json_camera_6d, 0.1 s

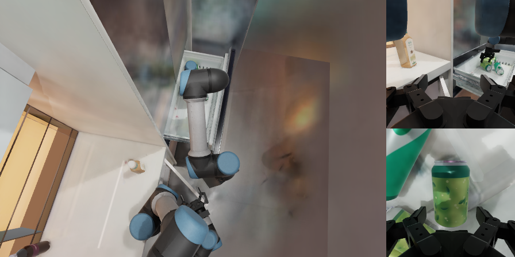R -51 -324 1654, -13 28 95, -71 65 -29, 82. L -20 346 1169, -44 -79 42, 89 -43 13, 85. Camera 2083, 0 -29 -96
{"right": {"position": [-0.051, -0.324, 1.654], "rotation": [0.695, 0.710, -0.114, -0.707, 0.646, -0.288], "gripper": 0.082}, "left": {"position": [-0.020, 0.346, 1.169], "rotation": [-0.081, -0.432, -0.898, 0.894, -0.430, 0.126], "gripper": 0.085}}

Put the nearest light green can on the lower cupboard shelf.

{"right": {"position": [-0.055, -0.316, 1.682], "rotation": [0.695, 0.710, -0.113, -0.707, 0.646, -0.287], "gripper": 0.078}, "left": {"position": [-0.020, 0.346, 1.169], "rotation": [-0.080, -0.431, -0.899, 0.894, -0.429, 0.126], "gripper": 0.085}}
